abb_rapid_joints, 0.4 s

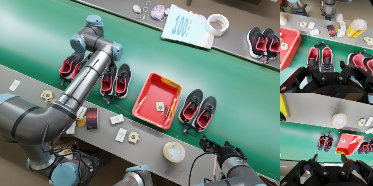R joints 36 -118 115 -103 -64 -58, 409 -345 356, 49 7 -87, -14 99 0, 88. L joints 90 -62 75 -83 -95 -13, 587 317 175, -33 -8 -94, -23 97 0, 87. Camera 280 -55 1025, 28 12 -95, 38 -92 0
T_ROB_R: MoveAbsJ [36.3,-118.2,115.4,-102.6,-64.1,-57.9], vmax, fine, tool0;
T_ROB_R: g_MoveTo 87.6;
T_ROB_L: MoveAbsJ [89.8,-62.0,74.7,-83.2,-94.6,-12.9], vmax, fine, tool0;
T_ROB_L: g_MoveTo 87.4;

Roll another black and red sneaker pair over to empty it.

Stop;
